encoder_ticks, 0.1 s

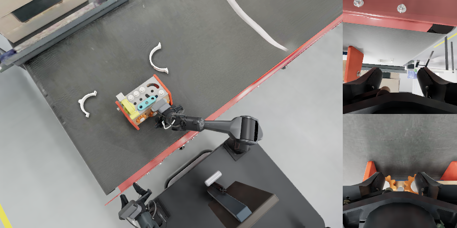R joints 42 101 -75 -22 50 53, 353 -69 96, 45 0 -89, 2 100 1, 51. L joints 5 10 -9 1 33 -6, 170 286 111, 87 2 -49, -6 100 -7, 55. Camera 165 47 1021, 18 -15 -97, -64 -77 1
2523,3196,1199,1792,2621,2650,51,2110,2157,1948,2055,2424,1984,55

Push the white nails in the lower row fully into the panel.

2512,3211,1180,1796,2620,2636,52,2133,2205,1949,2077,2348,2019,55
